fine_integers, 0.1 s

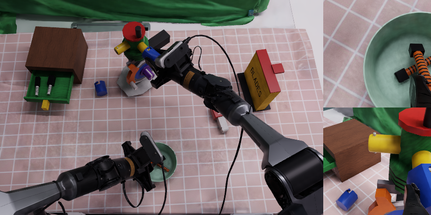R 440 15 211, 63 70 -33, 75 -67 0, 35. L 174 19 69, 28 -45 -85, -86 -52 -1, 8. Camera 10 -3 912, 37 -1 -93, 1 -100 1
44023,1542,21146,-20459,-9124,-14424,3488,17435,1931,6881,24275,-13723,7010,829

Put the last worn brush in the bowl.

44078,1349,21241,-20465,-9082,-14444,0,17338,1924,6504,24364,-13716,6895,0
